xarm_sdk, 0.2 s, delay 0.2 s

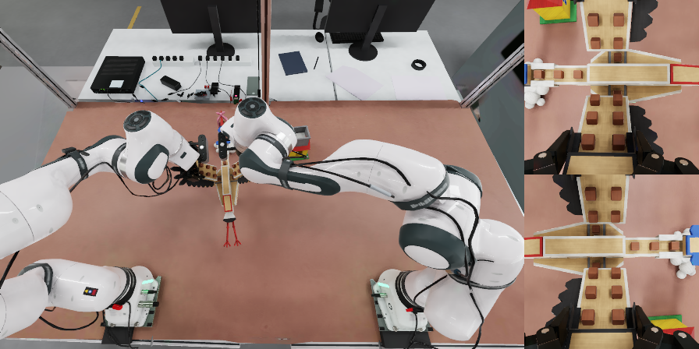R 425 81 278, 8 15 -99, 99 12 10, 71. L 405 245 277, 14 -19 -97, -98 -13 -12, 71. Camera 1 -1 1046, 44 1 -90, 1 -100 -1
right.set_servo_cartesian([425.2, 80.6, 278.0, 174.1, -7.9, 97.9])
right.set_gripper_position(676)
left.set_servo_cartesian([404.8, 244.5, 277.5, -173.2, -11.7, -83.9])
left.set_gripper_position(676)

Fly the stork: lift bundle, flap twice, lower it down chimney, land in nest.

right.set_servo_cartesian([426.9, 86.6, 277.0, 173.3, -7.8, 97.9])
right.set_gripper_position(297)
left.set_servo_cartesian([406.8, 242.4, 278.1, -173.1, -11.8, -84.0])
left.set_gripper_position(296)
